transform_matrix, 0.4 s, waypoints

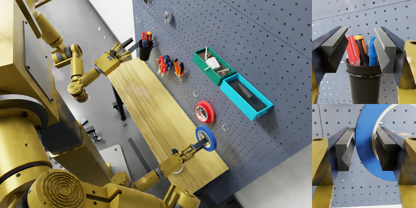R 524 -305 179, 98 19 4, -4 0 100, 24. L 411 272 332, 92 37 16, 39 -90 -17, 32. Camera 198 -560 984, 22 54 -82, 93 -38 0
right matrix: -0.193 -0.038 0.981 0.524 0.981 0.001 0.193 -0.305 -0.008 0.999 0.037 0.179; gripper: 0.024
left matrix: -0.081 0.394 0.915 0.411 -0.220 -0.903 0.369 0.272 0.972 -0.172 0.160 0.332; gripper: 0.032

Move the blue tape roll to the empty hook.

right matrix: -0.188 -0.042 0.981 0.547 0.982 -0.003 0.188 -0.301 -0.005 0.999 0.042 0.172; gripper: 0.000
left matrix: -0.082 0.394 0.915 0.411 -0.220 -0.903 0.369 0.272 0.972 -0.171 0.161 0.332; gripper: 0.034
